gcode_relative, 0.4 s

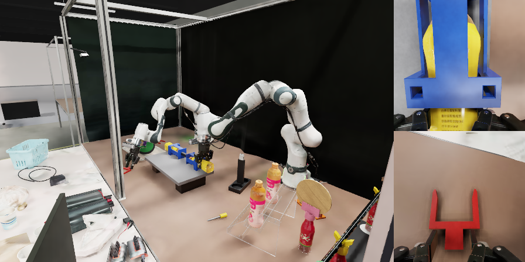R 809 -338 17, 46 19 -86, 36 -93 -1, 48. L 491 183 138, 1 2 -100, -100 -3 -1, 56. Camera 1284 1222 755, -56 -78 -28, -82 58 0

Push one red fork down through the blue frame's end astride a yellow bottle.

T1 G91 G1 X0.7 Y0.1 Z0.1 A0.0 B-0.3 C0.0 S7.7
T2 G91 G1 X0.0 Y0.0 Z0.0 A0.0 B0.0 C0.0 S16.4
